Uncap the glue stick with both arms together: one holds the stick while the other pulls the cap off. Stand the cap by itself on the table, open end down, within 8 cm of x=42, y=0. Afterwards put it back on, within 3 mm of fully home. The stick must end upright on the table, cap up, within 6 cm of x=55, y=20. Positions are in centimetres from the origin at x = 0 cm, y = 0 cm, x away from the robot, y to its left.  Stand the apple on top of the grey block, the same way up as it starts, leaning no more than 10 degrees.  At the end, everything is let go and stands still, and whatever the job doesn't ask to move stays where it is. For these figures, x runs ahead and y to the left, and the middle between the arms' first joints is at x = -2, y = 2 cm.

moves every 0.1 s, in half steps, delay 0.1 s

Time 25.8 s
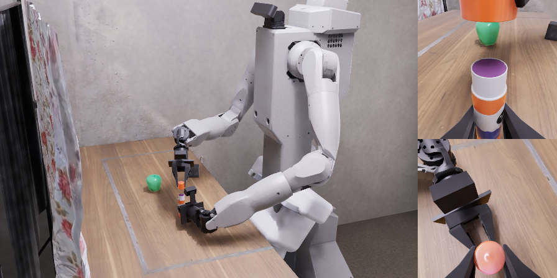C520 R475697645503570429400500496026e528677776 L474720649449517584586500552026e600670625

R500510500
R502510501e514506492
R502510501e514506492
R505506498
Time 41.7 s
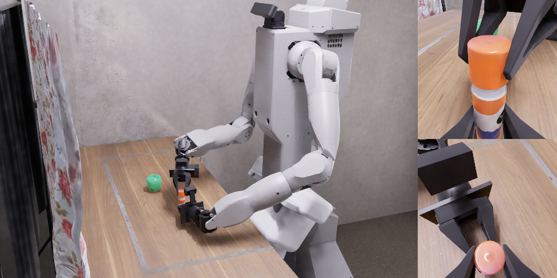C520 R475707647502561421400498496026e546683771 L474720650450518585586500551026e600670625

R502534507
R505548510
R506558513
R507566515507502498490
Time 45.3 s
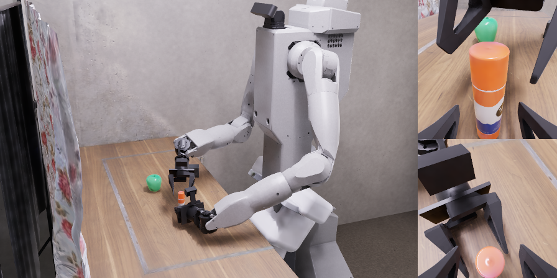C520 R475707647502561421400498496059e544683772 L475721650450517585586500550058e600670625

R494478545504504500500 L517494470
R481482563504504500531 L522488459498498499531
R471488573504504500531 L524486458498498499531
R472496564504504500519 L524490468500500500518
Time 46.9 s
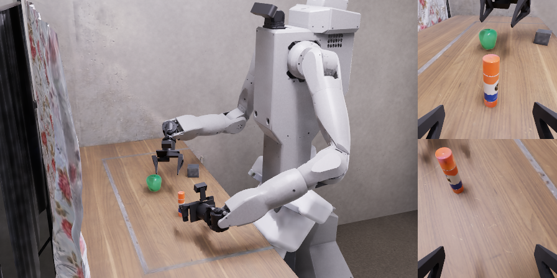C520 R457703688499567425400500501089e538681799 L484707632450517585586501551088e610662614

R469502555 L506500496
R470502557502502501500e495494526 L504502500
R465504566504502500500e493492530
R472506552
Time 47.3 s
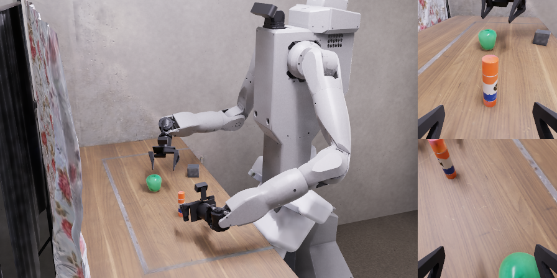C520 R451702698499567426400500502089e536680805 L485707631450517585586501551088e611662614

R472508552504504500500
R472506552
R475508550
R478510549504502500500
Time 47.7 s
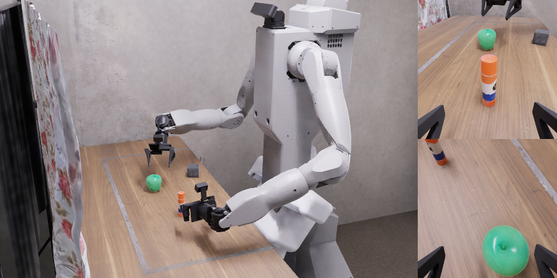C520 R446703708498569427400500503089e535678809 L485707631450517585586501551088e611662614

R480512537
R485514524
R487516517
R491512514
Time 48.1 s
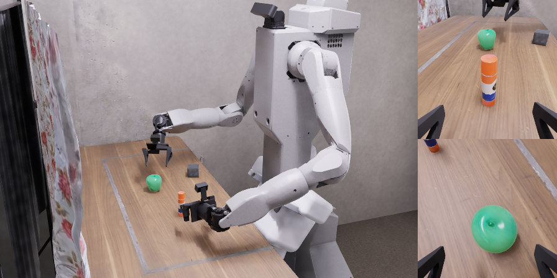C520 R442706715497570429400500504089e534677812 L485707631450517585586501551088e611662614

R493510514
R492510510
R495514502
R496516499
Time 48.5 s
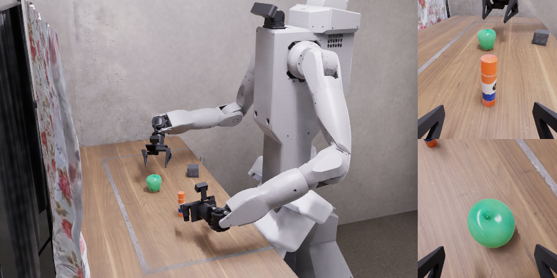C520 R441707716497570429400500504089e534677812 L485707631450517585586501551088e611662614

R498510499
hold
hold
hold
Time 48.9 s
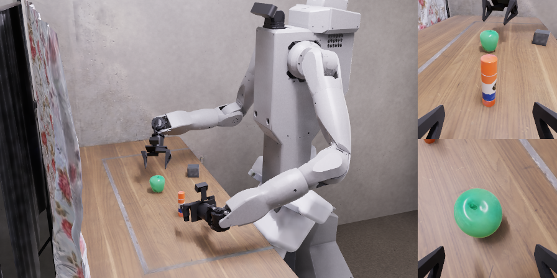C520 R441709717498570429400501504089e534677812 L485707631450517585586500551088e611662614

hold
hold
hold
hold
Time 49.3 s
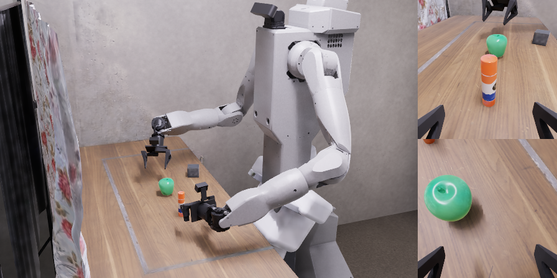C520 R441709717497570429400501504089e534677812 L485707631450517585586500551088e611662614

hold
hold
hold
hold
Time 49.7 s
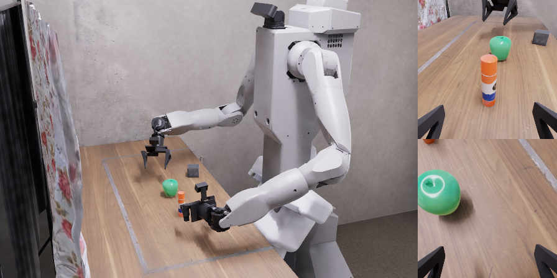C520 R441709717497570429400500504089e534677812 L485707631450517585586500551088e611662614

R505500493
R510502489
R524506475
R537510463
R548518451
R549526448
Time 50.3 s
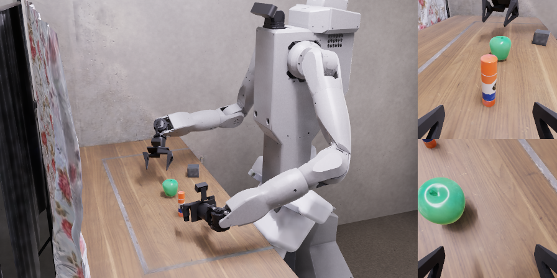C520 R444710712496570429400499504089e536678810 L485707631450517585586500551088e611662614

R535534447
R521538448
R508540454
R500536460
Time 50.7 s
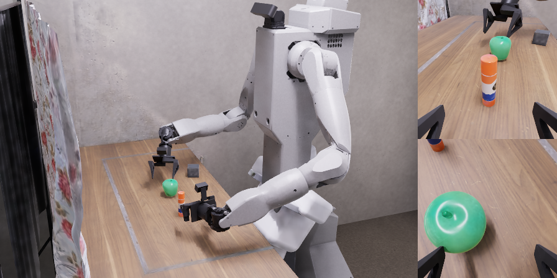C520 R451717702497570429400501504089e540681804 L485707631450517585586500551088e611662614

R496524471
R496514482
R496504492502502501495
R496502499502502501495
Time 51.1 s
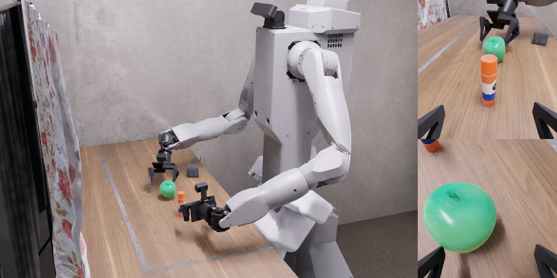C520 R450721697497570429400501504088e540682800 L485707631450517585586500551088e611662614

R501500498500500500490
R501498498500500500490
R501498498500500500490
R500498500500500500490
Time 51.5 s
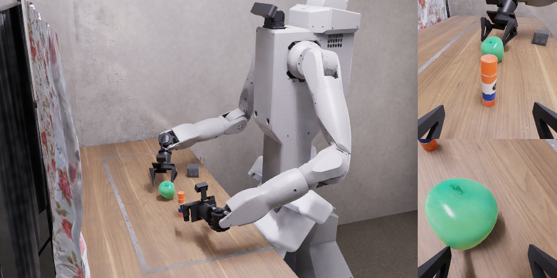C520 R450722696497570429400500505074e540682799 L485707631450517585586500551088e611662614

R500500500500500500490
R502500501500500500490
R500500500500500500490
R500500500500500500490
